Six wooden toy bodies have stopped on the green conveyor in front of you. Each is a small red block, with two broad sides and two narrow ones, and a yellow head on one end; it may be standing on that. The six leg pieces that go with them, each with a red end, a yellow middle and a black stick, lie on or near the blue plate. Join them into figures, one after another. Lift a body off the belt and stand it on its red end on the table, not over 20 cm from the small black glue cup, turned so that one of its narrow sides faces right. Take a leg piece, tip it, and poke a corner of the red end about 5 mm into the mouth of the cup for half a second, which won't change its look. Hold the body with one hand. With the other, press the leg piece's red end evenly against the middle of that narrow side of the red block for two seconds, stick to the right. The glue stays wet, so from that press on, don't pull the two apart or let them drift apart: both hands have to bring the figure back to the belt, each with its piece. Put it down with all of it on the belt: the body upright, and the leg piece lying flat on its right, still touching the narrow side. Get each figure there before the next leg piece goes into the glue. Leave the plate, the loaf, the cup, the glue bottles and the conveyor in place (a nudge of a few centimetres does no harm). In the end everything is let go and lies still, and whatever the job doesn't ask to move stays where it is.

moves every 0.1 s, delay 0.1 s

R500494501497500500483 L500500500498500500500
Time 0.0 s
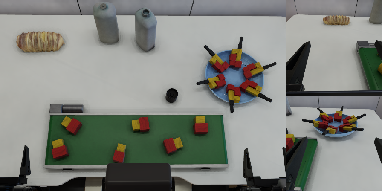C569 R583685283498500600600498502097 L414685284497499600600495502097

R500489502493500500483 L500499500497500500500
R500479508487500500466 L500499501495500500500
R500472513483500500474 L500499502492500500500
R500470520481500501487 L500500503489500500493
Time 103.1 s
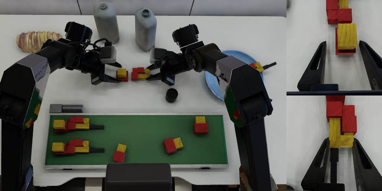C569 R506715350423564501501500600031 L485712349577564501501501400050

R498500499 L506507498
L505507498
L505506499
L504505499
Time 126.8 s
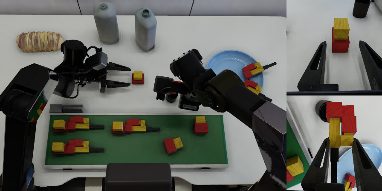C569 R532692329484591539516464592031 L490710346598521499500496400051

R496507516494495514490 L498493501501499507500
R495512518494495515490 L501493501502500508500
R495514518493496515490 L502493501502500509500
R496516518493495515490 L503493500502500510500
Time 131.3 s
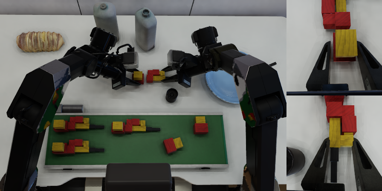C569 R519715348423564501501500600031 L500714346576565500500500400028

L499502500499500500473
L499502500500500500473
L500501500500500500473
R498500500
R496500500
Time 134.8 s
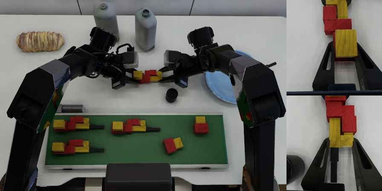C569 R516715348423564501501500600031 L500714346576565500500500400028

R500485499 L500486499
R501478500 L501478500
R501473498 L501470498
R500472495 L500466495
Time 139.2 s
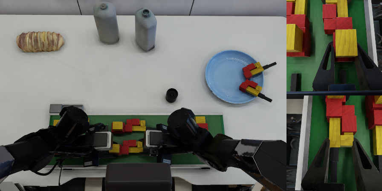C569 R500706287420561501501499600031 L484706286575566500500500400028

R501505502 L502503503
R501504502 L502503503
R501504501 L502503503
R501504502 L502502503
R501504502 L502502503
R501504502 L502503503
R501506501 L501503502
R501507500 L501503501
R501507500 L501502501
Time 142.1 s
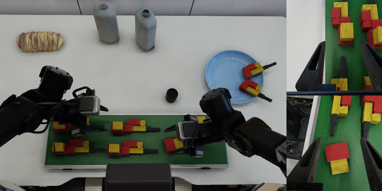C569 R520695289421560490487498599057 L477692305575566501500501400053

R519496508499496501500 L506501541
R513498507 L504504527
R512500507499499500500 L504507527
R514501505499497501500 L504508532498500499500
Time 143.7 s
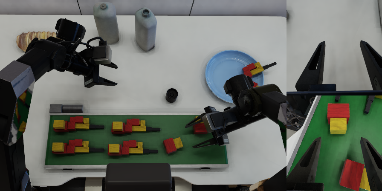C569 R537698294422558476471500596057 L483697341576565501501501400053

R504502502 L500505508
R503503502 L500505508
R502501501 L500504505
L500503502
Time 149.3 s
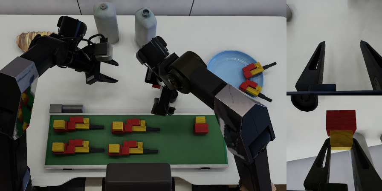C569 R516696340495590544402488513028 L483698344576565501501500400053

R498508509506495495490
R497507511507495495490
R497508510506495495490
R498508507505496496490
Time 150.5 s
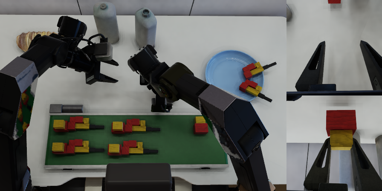C569 R514703347500582557400500500028 L483698344576565501501500400053

hold
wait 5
R500504499501500502490
R501509498
R502513497499500502490
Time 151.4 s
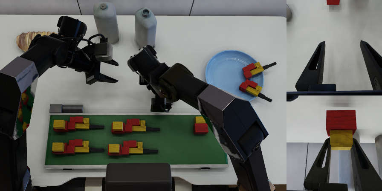C569 R514704347499581558400499500027 L483698344576565501501500400053

R501511498
R501508500
R501506500
R501504500500500500520
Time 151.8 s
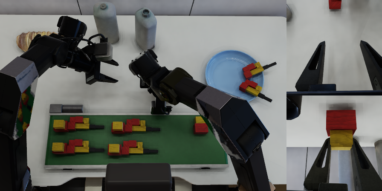C569 R513707347498581558400498499027 L483698344576565501501500400053

R502503500500500500520
R502502500500500500516
R501502500
hold
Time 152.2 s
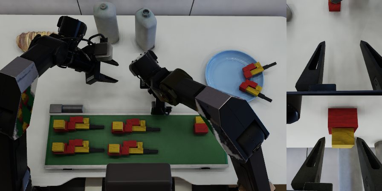C569 R513708347498581558400498499046 L483698344576565501501500400053

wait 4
R501495496
R501490493
R506480488499502501500
R509474483499504502500
R520478491499509503509
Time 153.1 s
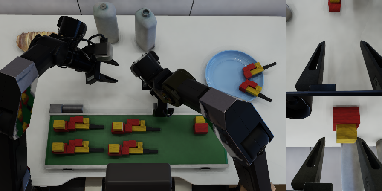C569 R516703343499582557400497503046 L483698344576565501501500400053

R530486499498513504509
R528495503498511503505
R532500504497512502500
R535500504496515503500
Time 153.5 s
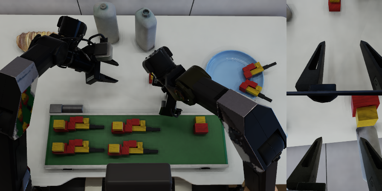C569 R525699343503583555402492518055 L483698344576565501501500400053

R532500505496513503500
R532498506497513503500
R536499505497515504500
R532499504497512503500
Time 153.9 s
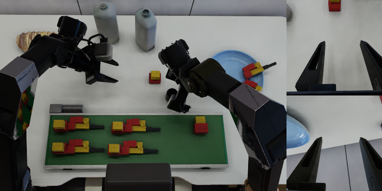C569 R538699345509586550408488537055 L483698344576565501501500400053

R533499504497512503500
R535500505496515504500
R532500505497513503500
R532499506497513503500
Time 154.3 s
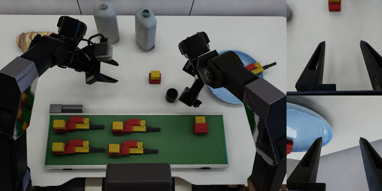C569 R551699347513589544416486553055 L483698344576565501501500400053

R535499506496515504500
R531498506497513503500
R531499506497513503500 L504502501
R534500505497515504500 L509504501
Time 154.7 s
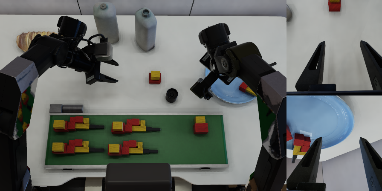C569 R562699349516591538428485567055 L483698344576565501501500400053

R532500506498513503500 L509504501
R532500505497513503500 L518508500
R534500506496515504500 L526511501
R531500506497513503500 L525511500500502500500
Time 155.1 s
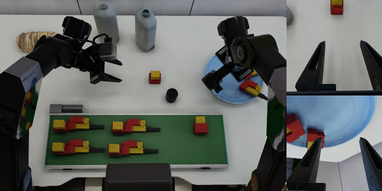C569 R573699351518593532440484579055 L487700345576565501502500400053

R528500505498512503500 L525512499
R525499504498511503500 L524512501
R524499504498510503500 L523512501
R519500503498508502500 L519510500
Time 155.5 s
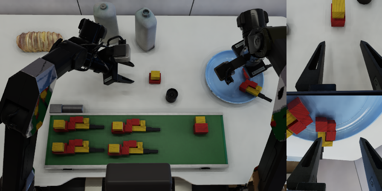C569 R584699353518595526456484588055 L497704345576564500501500400053

R514500502498506501500 L515508500
R511500502499505501500 L512506500
R510500502499504502500 L510505500
R510500501499504502500 L508504500
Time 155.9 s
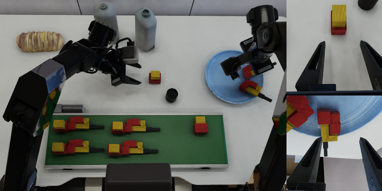C569 R589699354518596523462485591055 L501706346576565500500500400053

R510500501499504501500 L508504500
R509500501499504501500 L508504500
R508500501499503501500 L508504500
R506500501 L506503500
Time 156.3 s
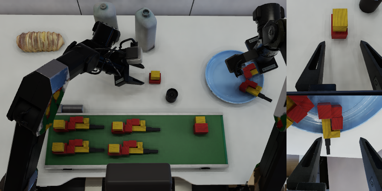C569 R592699354518596521466486593055 L504707346576565500500500400053

R503500500 L504502500
L502501500
L502500499
L502500499
hold
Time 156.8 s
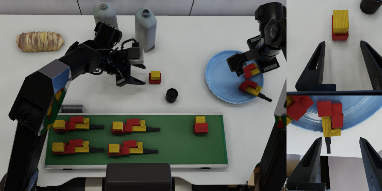C569 R593699354518596521467486593055 L504708346576565500500500400053

hold
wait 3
R501506499498501500500
R502512498496501501500
R503519497494500501500
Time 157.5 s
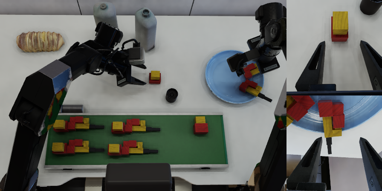C569 R593700354518597519468488594055 L505708346576565500500500400053

R504522497493500501500
R503521498493500500500
R503520499494500500500
R503515500496500500500
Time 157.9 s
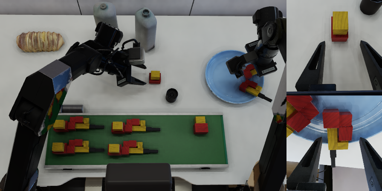C569 R594708353517598510468496595055 L505708346576565500500500400053

R503512501497500500500
R502508501
R501507501
R500503500
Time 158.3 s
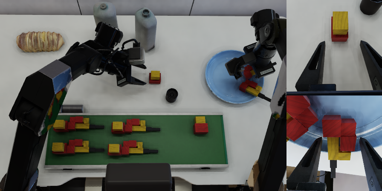C569 R595712353517598507468499595055 L505708346576565500500500400053

hold
R500500500500500500460
R500501500499500500460
R500500500500500500460
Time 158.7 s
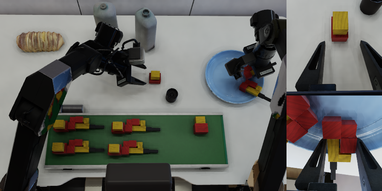C569 R595712353517598507468499595038 L505708346576565500500500400053

R500500501500500500466
R500500500500500500466
R500500500500500500466
R500494500
R500488500
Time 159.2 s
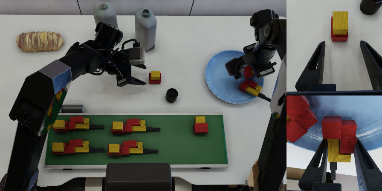C569 R595712353517598506468499595035 L505708346576565500500500400053

R500477498500501501490
R499469495500502502490
R495465480501506506490
R491466466500510509490
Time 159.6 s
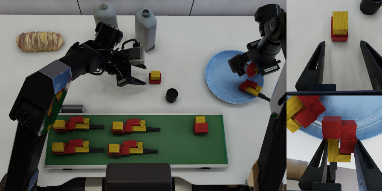C569 R594702350512599505472498596035 L505708346576565500500500400053

R491474458499511510490
R492485461499511509490
R493493464499510508490
R493502465499509508490
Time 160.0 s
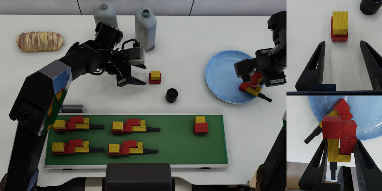C569 R590695335499600503487497599035 L505708346576565500500500400053

R493510464499509508490
R494511467498508507490
R494515471498508507490
R495517476499507506490
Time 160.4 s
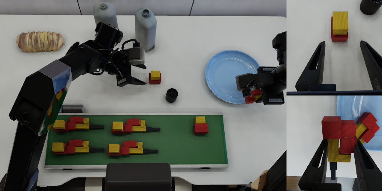C569 R587699323489599502499498600035 L505708346576565500500500400053

R496516478499505505490
R496513483500504504490
R498510488500504502490
R499508491499503502490
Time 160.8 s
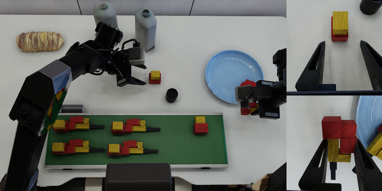C569 R586705316483599502505499600035 L505708346576565500500500400053

R498508493
R499507494500502501490
R499506495
R499506495500502501490
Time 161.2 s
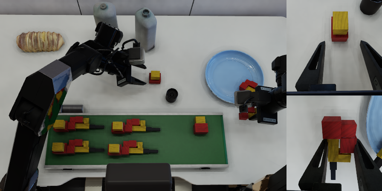C569 R585708314482598502508500600035 L505708346576565500500500400053

R499506495
R499506495500501502490
R499503497
hold
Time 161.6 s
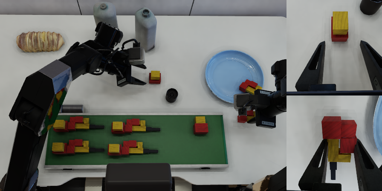C569 R585710312480598501509500600035 L505708346576565500500500400053

hold
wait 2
R500505500500501499490
R500510501
R499513499
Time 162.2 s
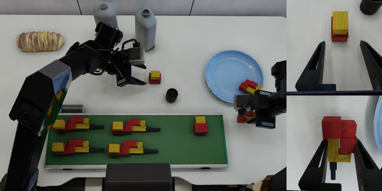C569 R585711312480598503510499599035 L505708346576565500500500400053

R499513499
R500511499
R500508499
R500504499500500499518
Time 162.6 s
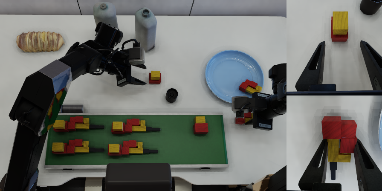C569 R585715312480598503510499599035 L505708346576565500500500400053

R500502499500500499518
R500501500500500500515
hold
hold
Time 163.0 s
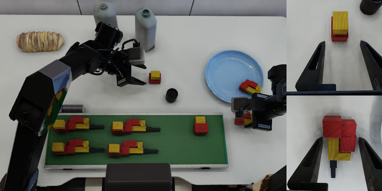C569 R585716312480598503511499599052 L505708346576565500500500400053

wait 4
R501495500
R502491500
R504481500
R506472500
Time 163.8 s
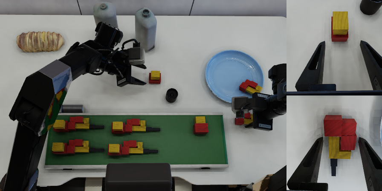C569 R585713311480598502510500599052 L505708346576565500500500400053

R510476501502500507500
R513484500502500513500
R516495498501502516500
R516501498501502518500
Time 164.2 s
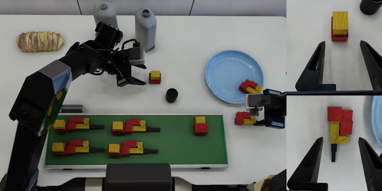C569 R589706311466594505508498600052 L505708346576565500500500400053

R516504498500503518500
R516504498500503518500
R515503498500502518500
R514503498500502516500
